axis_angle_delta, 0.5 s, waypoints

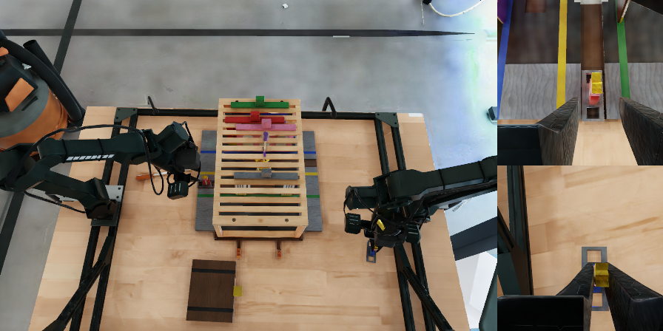R -110 -335 95, -59 2 -81, 17 98 -10, 8. L 98 178 95, 0 -55 -84, -100 -1 0, 29. Camera -297 12 1047, 41 1 -91, 2 -100 0

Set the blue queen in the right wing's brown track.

right position: 9.2 10.6 -0.5; rotation: 0.04 -0.09 -1.00 34.4; gripper: 0.0
left rotation: 0.88 0.45 0.16 0.1; gripper: 3.0
